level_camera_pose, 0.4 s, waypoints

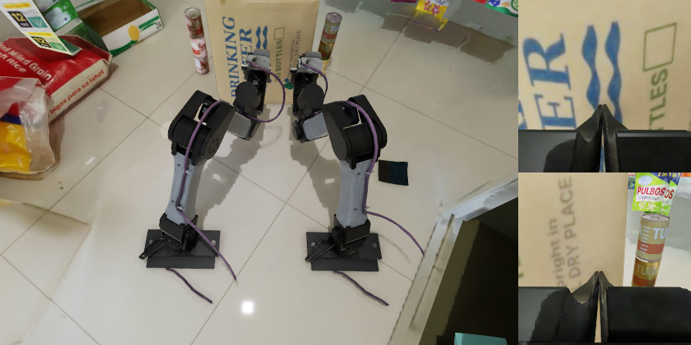R 151 636 725, 5 -35 93, 100 -2 -7, 0. L 18 622 724, 10 -40 91, 99 1 -11, 0. Camera 856, 2 89 45, 100 -2 0
R538659431505465593600498493000 L504655431510460591599501489000

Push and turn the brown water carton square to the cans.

R542650436501456590600499498000 L504647435506453588600500493000
